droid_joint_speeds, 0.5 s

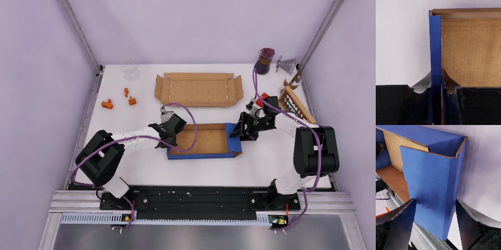R joints 3 92 49 -28 -44 12, 271 -169 63, 19 71 -67, 4 -69 -72, 55. L joints -42 90 47 -24 -23 -39, 260 136 20, 53 4 -85, 3 -100 -2, 8. Camera -179 25 966, 49 2 -87, 1 -100 -2

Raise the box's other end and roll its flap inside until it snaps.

[0.43, 0.01, 0.18, -0.16, 0.68, 0.23, 0.42, 0.00, 0.00, 0.00, 0.00, 0.00, 0.00, 1.00]
